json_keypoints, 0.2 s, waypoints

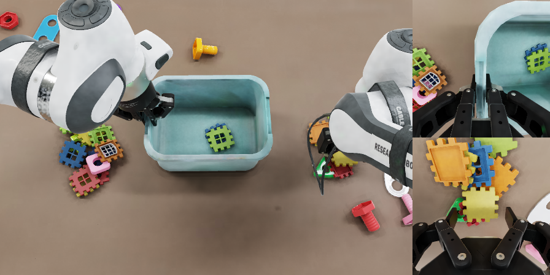R 456 -290 30, -19 -2 -98, 7 -100 1, 78. L 489 130 101, 1 -12 -99, 7 -99 12, 14. Camera 150 0 856, 38 2 -93, 6 -100 1
{"right": {"points": [478.9, -287.7, 147.7, 452.2, -241.3, 29.7, 458.8, -338.8, 30.3]}, "left": {"points": [487.5, 144.4, 219.9, 490.3, 113.0, 102.8, 487.9, 147.0, 98.7]}}

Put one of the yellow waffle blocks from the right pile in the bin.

{"right": {"points": [480.8, -288.9, 146.5, 453.9, -252.5, 29.1, 458.9, -327.9, 28.9]}, "left": {"points": [487.3, 144.3, 219.8, 489.6, 119.9, 101.9, 488.2, 139.8, 99.5]}}
